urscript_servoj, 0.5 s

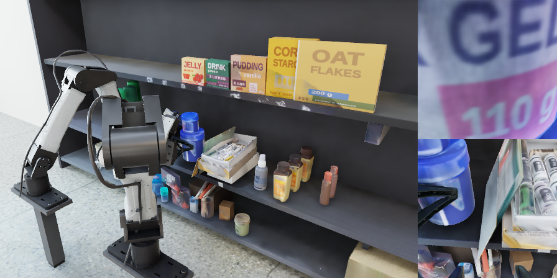R joints 49 59 19 13 41 19, 271 -82 149, 93 9 -34, 10 -100 0, 27. L joints -14 125 50 67 44 6, 443 3 89, 53 -84 -11, -85 -53 0, 83. Camera -376 -685 565, 74 55 -40, 60 -80 0
servoj([0.8639, 1.0224, 0.3319, 0.2223, 0.7109, 0.3236]) # right
rq_move(186) # right
servoj([-0.2407, 2.1870, 0.8671, 1.1630, 0.7638, 0.1036]) # left
rq_move(39) # left

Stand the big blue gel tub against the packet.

rq_move(185) # right
servoj([-0.2661, 2.2332, 0.8889, 1.1515, 0.7312, 0.1594]) # left
rq_move(146) # left
